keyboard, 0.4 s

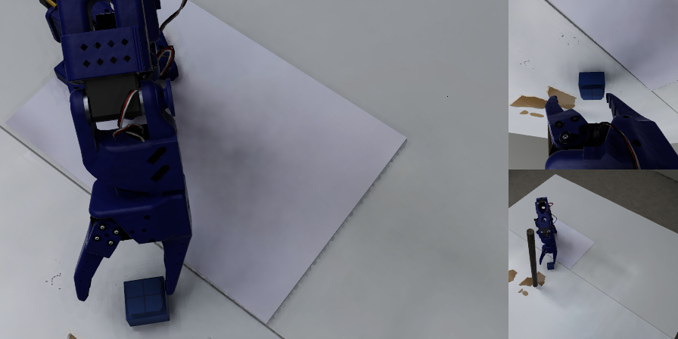R -83 497 154, 8 86 -51, 99 -2 13, 55. Camera 531, 0 89 45, 100 0 0

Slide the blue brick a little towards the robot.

> f2 w1 i15 j2
